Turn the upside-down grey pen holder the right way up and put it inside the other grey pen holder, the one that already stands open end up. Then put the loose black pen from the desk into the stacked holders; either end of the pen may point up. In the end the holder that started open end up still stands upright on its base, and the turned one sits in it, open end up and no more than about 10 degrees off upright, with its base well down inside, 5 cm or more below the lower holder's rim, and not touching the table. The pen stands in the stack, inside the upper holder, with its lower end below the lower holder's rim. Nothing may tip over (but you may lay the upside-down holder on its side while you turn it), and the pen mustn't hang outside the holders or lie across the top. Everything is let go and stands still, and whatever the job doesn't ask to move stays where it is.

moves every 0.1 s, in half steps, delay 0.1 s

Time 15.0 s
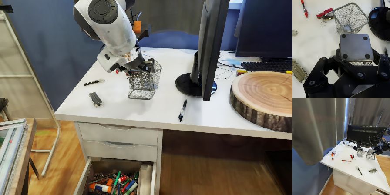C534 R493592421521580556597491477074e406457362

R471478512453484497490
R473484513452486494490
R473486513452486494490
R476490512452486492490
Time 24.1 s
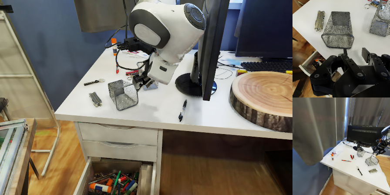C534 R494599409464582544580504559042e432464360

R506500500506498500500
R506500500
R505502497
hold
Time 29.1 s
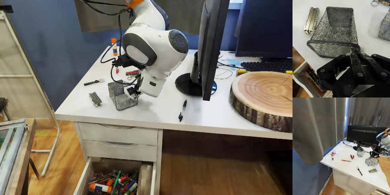C534 R487616419463581546580502560006e433475368

R500488500500500500495
R502480499500500500495
R502454501501496496495
R501430504504492495495
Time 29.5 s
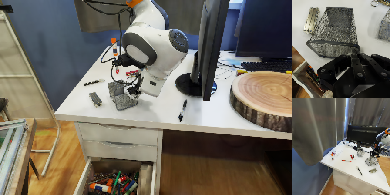C534 R487615419464581545580502561005e433475368

R500402513508482488495
R498384520512474481495
R500370527514466475495
R502366530517460470495
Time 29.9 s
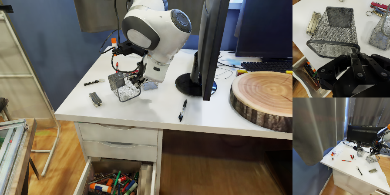C534 R490605421465583544575496566005e429469366

R504370530518458468495
R504380530518456468495
R504404528518456468495
R504424528518456468495
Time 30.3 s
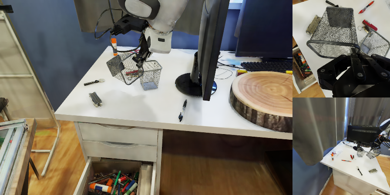C534 R492586427470585544559481578005e424459359

R504444528518454466495
R506456529517454465495
R506460531517454465495
R507460533517454465495
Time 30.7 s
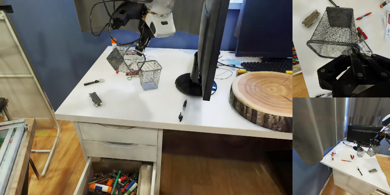C534 R492575432475586545534464587005e421454355

R506460535517454465495
R508460538517454463495
R506460537517454463495
R504462537517454463495
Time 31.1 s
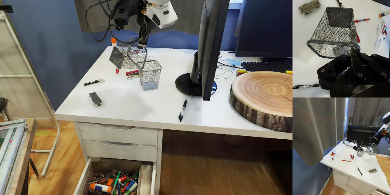C534 R493570437480586546508454589005e419453354

R501464534517454465495
R501466534517452465495
R499468531517452463495
R499470531517452463495
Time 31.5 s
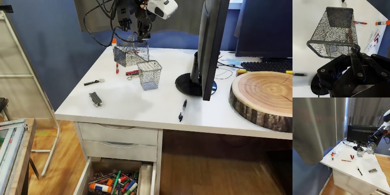C534 R493565441484586549481449584005e417451352

R497472530517454463495
R494474527517454463495
R493478525517454463495
R491480524518454466495
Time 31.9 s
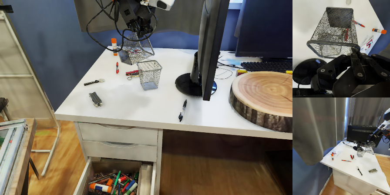C534 R493562445488585552454449573005e417450351

R489484522518454466495
R491486518520456466495
R489490516521456464495
R490492514521456464495
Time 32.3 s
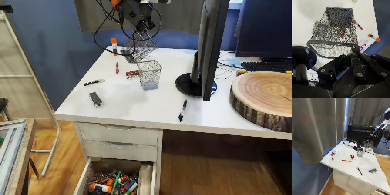C534 R492560448490583554434453559005e416450351

R490494512521456464495
R493494510520456466495
R496496507520456466495
R498498506521456464495
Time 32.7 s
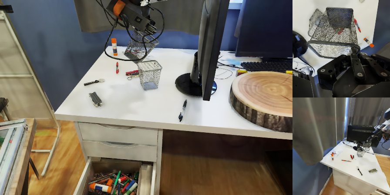C534 R490560450491581559416462539005e416449350

R498500506521456464495
R498502506519456464495
R499504504519456464495
R501506504519456464495
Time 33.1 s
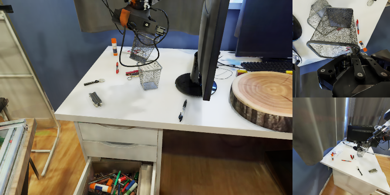C534 R489561451491577563404476514005e417449350

R503510503521456464495
R503514503521456464495
R503512503516466473495
R503514503516466475495
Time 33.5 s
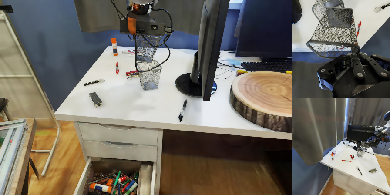C534 R489563451490574567400493493005e418449350

R503516505516464473495
R504514507514470479495
R505514506513476483495
R506514508512478487495
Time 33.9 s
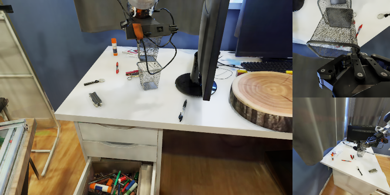C534 R489564450489572569402505479005e419450350

R504510507509484490495
R505508510508488494495
R505506512507492496495
R505504512507494496495
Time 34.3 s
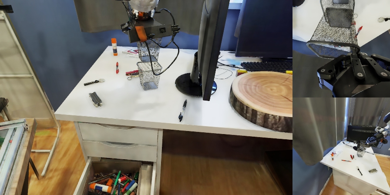C534 R489565450488571569404509474005e419450350

R505504512507494498495
R505504510507496498495
R508504509505496497495
R508504509
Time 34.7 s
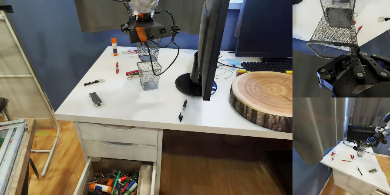C534 R489565450487570570404510472005e420450350

R506502508
R503500509
R502498507
hold
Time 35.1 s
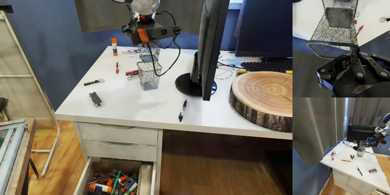C534 R490566451487569571405511471005e420451351

hold
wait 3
R499518498
R499538498501500498495
R499560498
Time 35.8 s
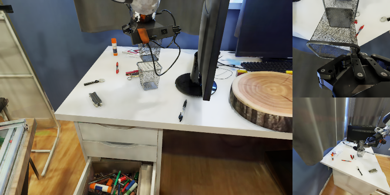C534 R490566451487569571405511472005e421452352

R499574498
R501580498
R502578501
R505570504
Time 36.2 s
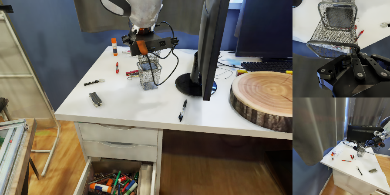C534 R489576451487569571405511472005e422456356

R505562506
R505542506
R505534506
R505528506
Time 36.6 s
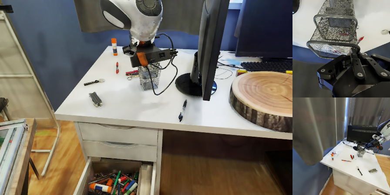C534 R489586451487570571405511472005e423461361

R503524503
R503524503
R504522501
R504520501
